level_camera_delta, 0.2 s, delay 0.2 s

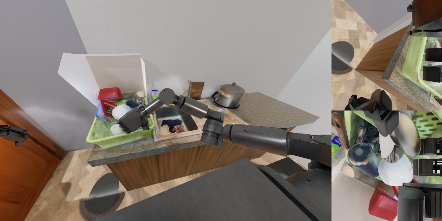R -201 403 449, -16 52 84, 98 -2 21, 36, tips -59 -68 135, -70 -116 136, -41 -124 129, -6 -90 64. L -639 347 200, 25 96 11, 25 -18 95, 68, tips -58 74 135, -70 147 128, -49 175 130, -11 105 32. Base. Head -18 36. Camera 600, 0 58 81, 100 0 0

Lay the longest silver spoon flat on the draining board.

R500493499500500500491t500499499i500500500m505514488 L500500500500500500501t500501500i500499500m500499500r500500500 B500500500 E501500
